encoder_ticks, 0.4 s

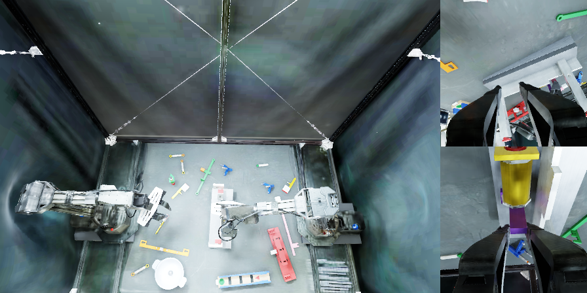R joints 1 19 5 -22 67 -76, 67 -42 86, 35 0 -94, 4 100 1, 14. L joints 2 -38 50 1 51 -151, 7 214 168, 2 -45 -89, 88 -41 22, 18. Camera -219 19 1244, 45 -2 -89, 1 -100 2
2058,2263,2107,1797,2812,1180,14,2076,1618,2614,2055,2633,330,18

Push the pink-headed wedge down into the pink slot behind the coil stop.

2055,2273,2115,1796,2796,1186,0,2076,1618,2614,2055,2633,330,18
